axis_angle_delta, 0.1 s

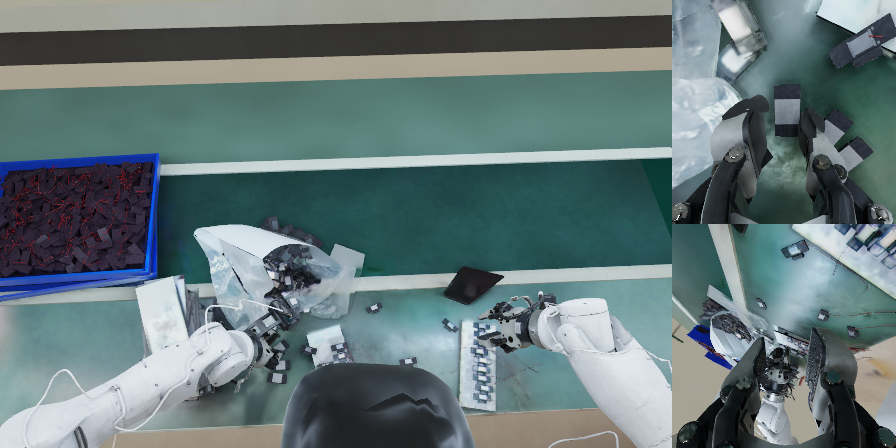R 432 -294 139, 28 47 -83, -89 -20 -42, 34. L 406 157 17, 30 -35 -89, -76 -65 0, 23. Camera 76 20 1224, 48 1 -88, 3 -100 1

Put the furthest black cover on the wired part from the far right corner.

right position: 0.0 0.0 0.0; rotation: 0.11 0.76 -0.65 0.1; gripper: 3.3
left position: -0.5 0.2 -0.4; rotation: -0.05 0.55 -0.83 0.4; gripper: 2.4
